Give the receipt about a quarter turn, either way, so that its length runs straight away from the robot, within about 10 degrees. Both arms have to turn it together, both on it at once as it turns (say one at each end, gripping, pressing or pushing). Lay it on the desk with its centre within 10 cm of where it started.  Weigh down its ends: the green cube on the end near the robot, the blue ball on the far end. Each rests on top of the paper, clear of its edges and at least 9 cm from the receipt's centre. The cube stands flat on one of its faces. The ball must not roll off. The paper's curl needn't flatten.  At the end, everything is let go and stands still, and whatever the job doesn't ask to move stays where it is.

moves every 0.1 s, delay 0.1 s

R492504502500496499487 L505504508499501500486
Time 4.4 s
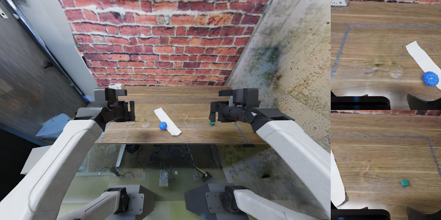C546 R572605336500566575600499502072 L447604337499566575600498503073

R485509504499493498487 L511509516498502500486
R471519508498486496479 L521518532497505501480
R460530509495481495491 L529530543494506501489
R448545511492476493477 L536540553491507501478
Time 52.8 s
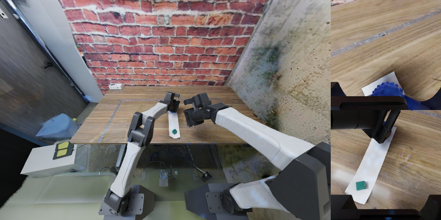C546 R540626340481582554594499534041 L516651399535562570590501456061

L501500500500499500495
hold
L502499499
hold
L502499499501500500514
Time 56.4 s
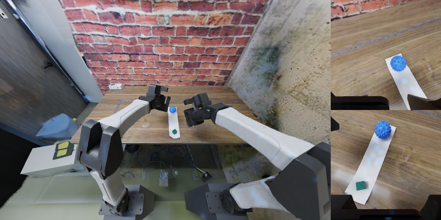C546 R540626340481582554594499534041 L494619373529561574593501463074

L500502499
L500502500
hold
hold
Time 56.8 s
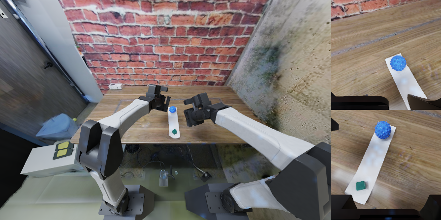C546 R540626340481582554594499534041 L494620373529561574593501463074

hold
hold
hold
hold
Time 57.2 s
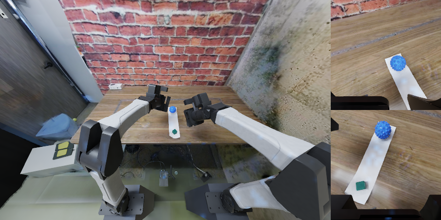C546 R540626340481582554594499534041 L494620373529561574593501463074

hold
hold
hold
hold
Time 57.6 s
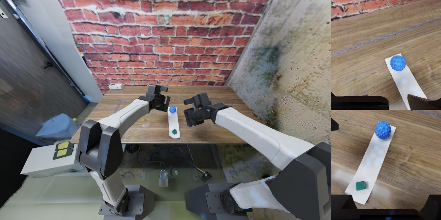C546 R540626340481582554594499534041 L494620373529561574593501463074

done
